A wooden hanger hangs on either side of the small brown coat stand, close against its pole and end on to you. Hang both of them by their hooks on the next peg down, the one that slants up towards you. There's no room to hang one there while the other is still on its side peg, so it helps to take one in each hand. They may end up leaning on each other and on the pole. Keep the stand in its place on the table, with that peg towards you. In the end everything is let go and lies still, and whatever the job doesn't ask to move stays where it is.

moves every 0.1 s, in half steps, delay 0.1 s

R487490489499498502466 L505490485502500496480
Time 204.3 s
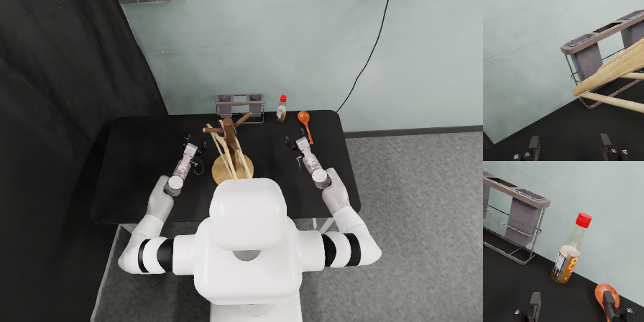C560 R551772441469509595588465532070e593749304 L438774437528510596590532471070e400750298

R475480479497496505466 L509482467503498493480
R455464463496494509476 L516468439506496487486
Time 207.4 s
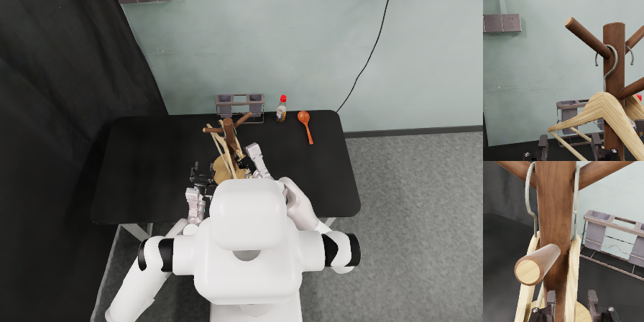C560 R488745401452528583586495551024e575759299 L455742385512481597599500488051e400744256

R509498509501500498476
R508500506501500498488
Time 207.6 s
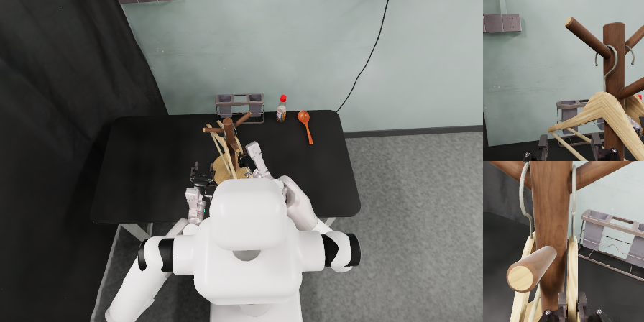C560 R489745402453528583586494551012e575759299 L455742385512481597599500488051e400744256

R505500504501500498488
R503500504501500498489
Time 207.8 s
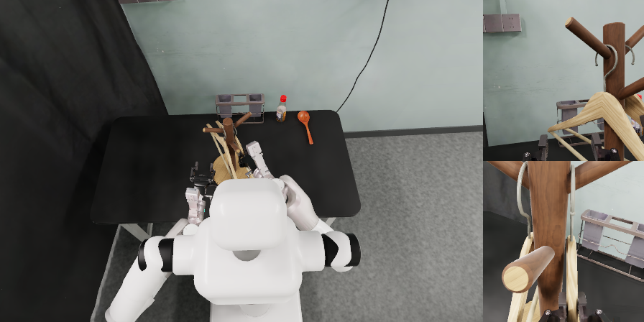C560 R490745402453528583586493551012e575759300 L455742385512481597599500488051e400744256

hold
hold
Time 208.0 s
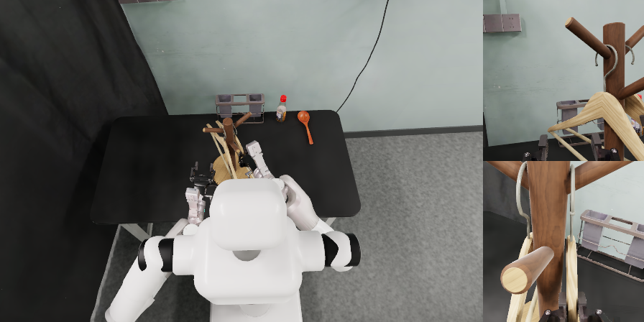C560 R490745403453528584586493551012e575759300 L455742385512481597599500488051e400744256

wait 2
R507486503501498503490
R514472509504496506490
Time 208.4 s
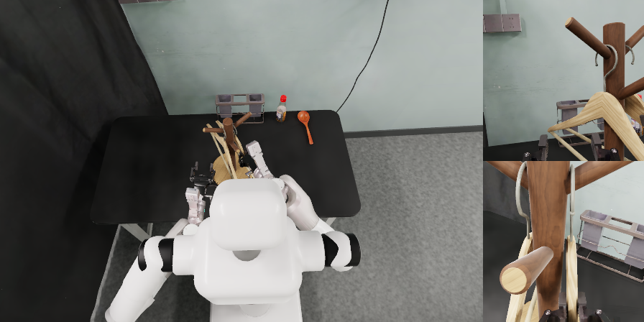C560 R490745403452528583585494552012e576759300 L455742385512481597599500488051e400744256

R533458524506490510490
R545456535507484512490
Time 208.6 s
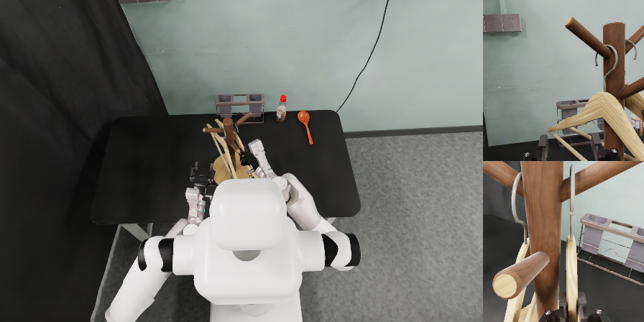C560 R493740405445524580582497557012e581756301 L455742385512481597599500488051e400744256

R564454546510486511490
R567458545510488511490
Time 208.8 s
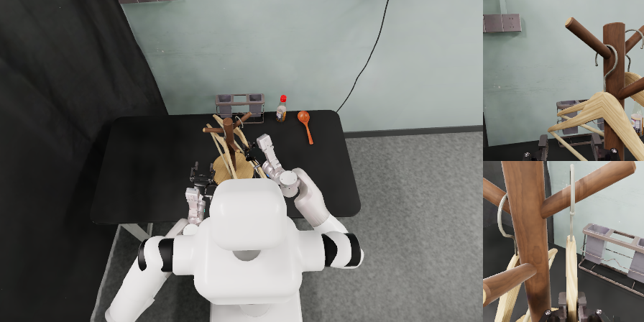C560 R498736409440519578579499562012e586754302 L455742385512481597599500488051e400744256

R572456543507494508490
R575454542505500507490
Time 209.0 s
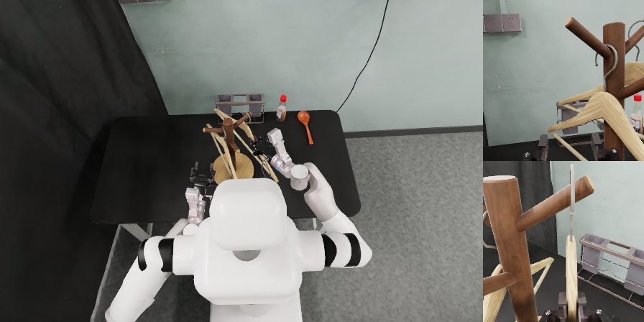C560 R504733412438516576578500563012e590752303 L455742385512481597599500488051e400744256

R587460517506496505490 L517498501500498500500
R599474492505490504490 L536494504499496502500
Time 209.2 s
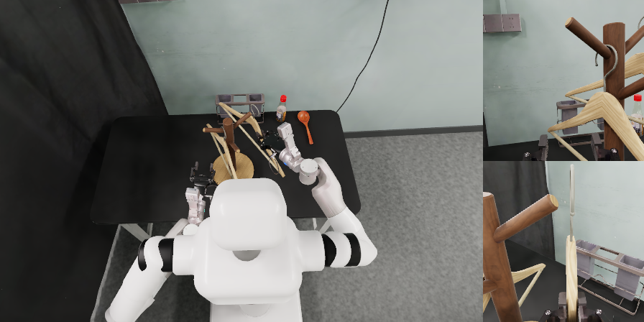C560 R511728414436513576576500565012e595748302 L455742385511481597599501489051e402745257

R608496463500484500490 L560488509499496502500
R608508445499480497490 L576484512501494503500
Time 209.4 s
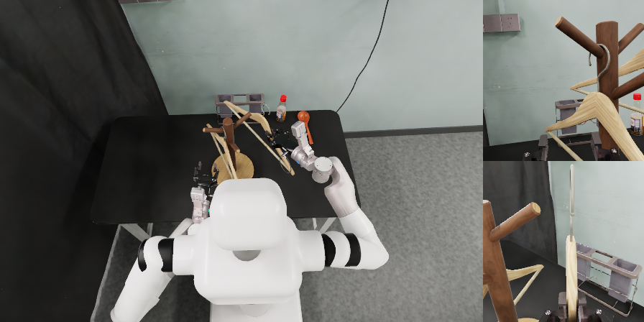C560 R521727410431511571572501570012e602743296 L461741385510482598599503490051e407748258

R608514441499480497490 L584482514502494501500
R605514444499480497490 L587482513502494501500
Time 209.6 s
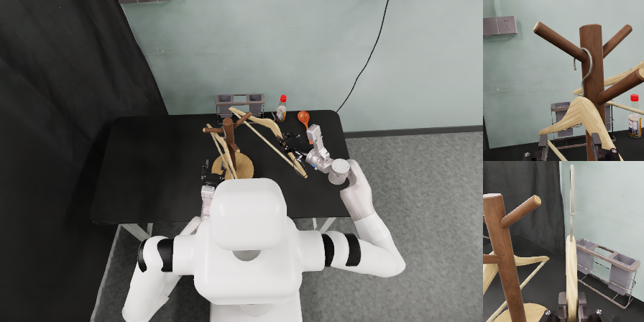C560 R531727404425512565565500576012e608737289 L469740387508481598600504493051e414752260

R585514456498486499490 L570484511502494501500
R564510468498490499490 L554488508
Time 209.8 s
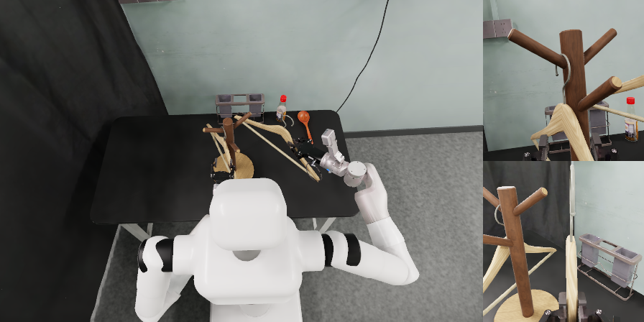C560 R540728399421512560560500580012e611732283 L477738388506481598600505495051e421755262

R532506484 L527494504
R514502498 L510498503
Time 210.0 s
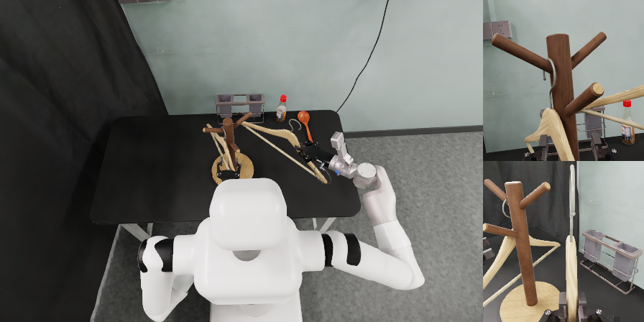C560 R544729397420513558559500581012e612731281 L480737388505480598600504495051e424756263

hold
hold
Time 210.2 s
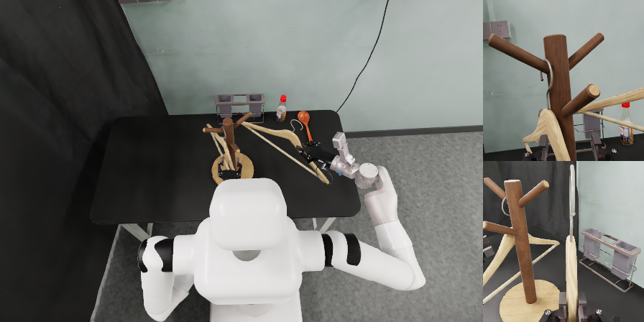C560 R544729397420513558559500581012e612731281 L480737388505480598600504495051e424757264

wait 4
L497510510490498502500
L497518521481498502500
L491520529476498500500
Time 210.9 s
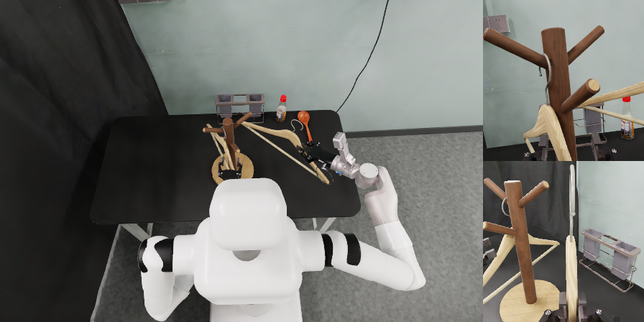C560 R544729397420513558559500581012e612730281 L480740390505488599600506496051e426757264

L485524535471498500500
L483520532473498500500
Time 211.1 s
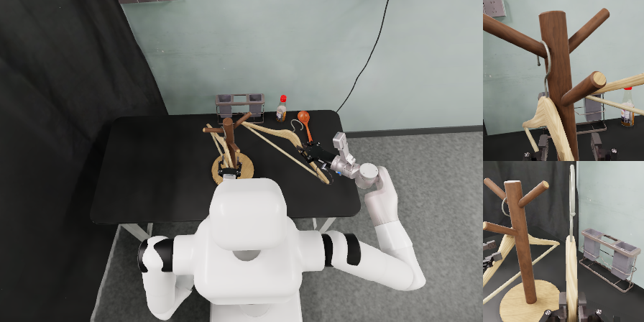C560 R544729397420513558559500581012e612730281 L479744393504499600600506496051e428758265

L485512526478498500500
L482504514489500499460
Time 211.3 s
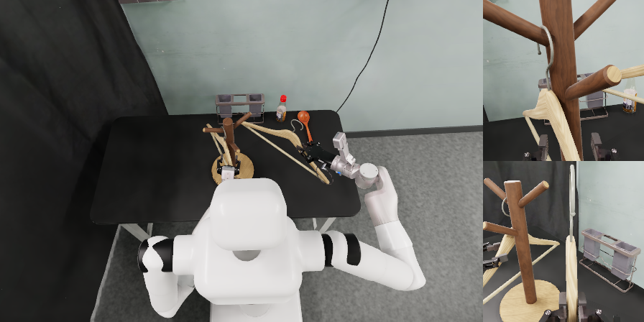C560 R544729397420513558559500581012e612730281 L478746396504508600600506496051e430758267

L480496506498500499460
L478498500501500503461
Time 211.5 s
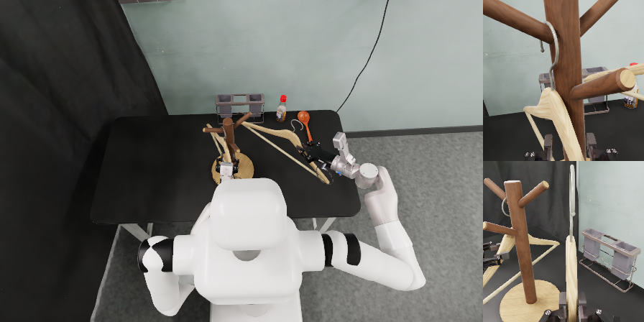C560 R544729397420513558559500581012e612730281 L475745397504509600600506496019e429758267

L479500499499500502480e476496500
L479502497499500502484
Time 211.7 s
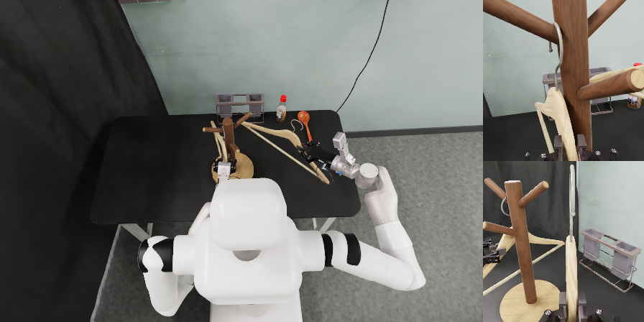C560 R544729397420513558559500581012e612730281 L474745397504509600600506496016e428758267

L477504498501500503485
L485504499499500502485
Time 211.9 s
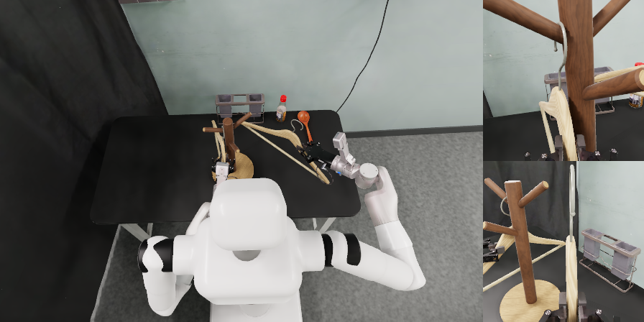C560 R544729397420513558559500581012e612730281 L472745397504508600600507496015e426758267

L494504499
L498504499
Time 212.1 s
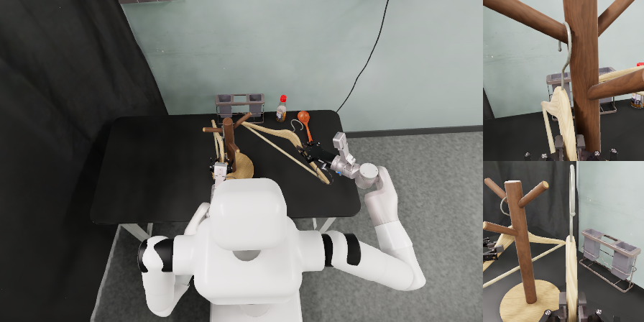C560 R544729397420513558559500581012e612730281 L471745396504508600600507496015e425758267

L498506499
L498506499
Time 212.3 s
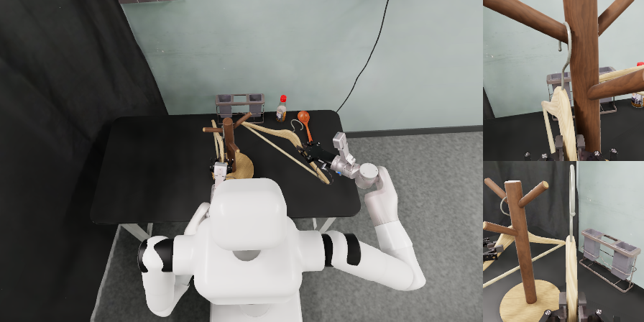C560 R544729397420513558559500581012e612730281 L471745396504508600600507495015e425758266

L498504499
L498504499
L498504499
L500504500
L496492500504502497490
L490478502506504496490
L471466501513512495490
